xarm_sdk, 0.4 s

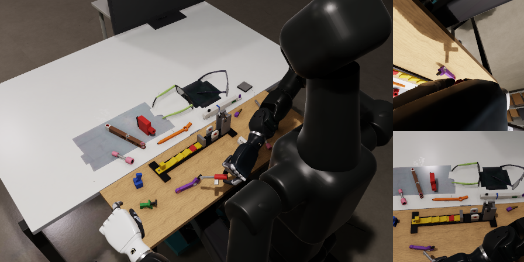R 235 87 93, 28 48 -83, -83 55 4, 12, tips -30 90 168, -32 129 175, -33 99 117, -52 101 114, -69 103 109. L 277 396 166, 78 -39 -48, 62 45 64, 25, tips -7 88 173, -7 135 184, 6 98 122, 25 101 123, 44 103 122. Camera -267 552 1054, 55 -39 -74, -58 -81 0
right.set_servo_cartesian([234.9, 87.3, 93.5, 177.2, 33.6, -125.3])
right.set_gripper_position(108)
right.move_thumb(-30.4, 90.3, 168.4)
right.move_index(-31.9, 129.2, 175.0)
right.move_middle(-32.6, 98.6, 117.1)
right.move_ring(-51.5, 100.6, 113.6)
right.move_little(-69.4, 102.9, 108.6)
left.set_servo_cartesian([277.0, 396.0, 165.5, 126.9, 36.6, 87.4])
left.set_gripper_position(213)
left.move_thumb(-7.2, 88.0, 172.9)
left.move_index(-6.6, 134.7, 184.2)
left.move_middle(6.2, 98.1, 122.3)
left.move_ring(25.5, 100.5, 123.3)
left.move_little(43.9, 102.9, 122.1)

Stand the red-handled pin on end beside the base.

right.set_servo_cartesian([256.5, 36.4, 77.4, 166.8, 42.1, -141.2])
right.set_gripper_position(0)
right.move_thumb(-30.5, 90.1, 168.5)
left.set_servo_cartesian([277.0, 395.9, 165.6, 126.9, 36.6, 87.3])
left.set_gripper_position(250)
left.move_thumb(-7.2, 88.3, 172.8)
left.move_index(-6.6, 134.5, 184.1)
